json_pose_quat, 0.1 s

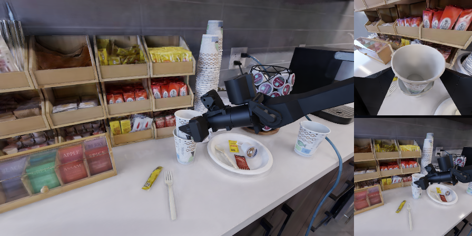R 508 295 145, 76 50 -42, 51 -86 -9, 85. Camera 99 537 417, 80 -38 -47, -43 -90 2
{"arm": {"position": [0.508, 0.295, 0.145], "rotation": [0.180, -0.818, -0.198, -0.509], "gripper": 0.085}}

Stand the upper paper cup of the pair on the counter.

{"arm": {"position": [0.511, 0.297, 0.144], "rotation": [0.182, -0.818, -0.196, -0.509], "gripper": 0.086}}
